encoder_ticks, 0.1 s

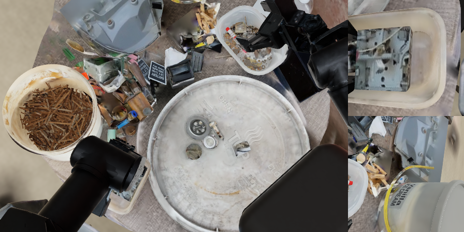R joints 12 -11 -15 -115 7 48 36, 449 -340 167, 76 21 -62, 26 -97 -1, 107. L joints -63 26 -106 -82 -114 -52 4, 374 104 30, 0 -15 -99, 91 40 -7, 51. Camera 187 114 1202, 18 -15 -97, -64 -77 0
2179,1924,1873,745,2132,2589,2457,107,1327,2349,841,1116,749,1458,2089,51

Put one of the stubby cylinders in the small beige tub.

2179,1924,1873,745,2132,2589,2457,107,1315,2360,848,1090,765,1442,2080,51
